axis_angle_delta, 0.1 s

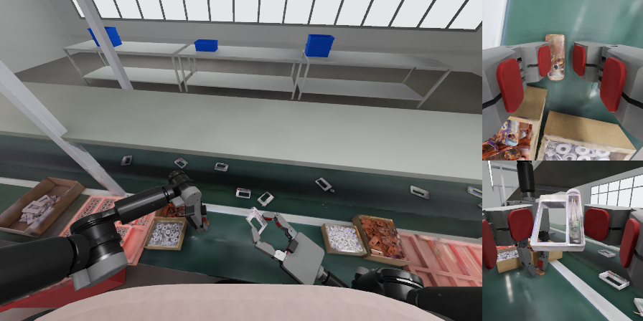R 349 -68 237, 60 78 16, 79 -61 -2, 32. L 424 193 13, 2 -7 -100, -98 -19 0, 33. Base. Camera 80 2 881, 69 -1 -73, 0 -100 1

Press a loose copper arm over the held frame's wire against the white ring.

right position: 0.0 0.0 0.0; gripper: 2.4
left position: -0.2 0.0 0.0; gripper: 3.3
base: 0.0 0.0 0.0
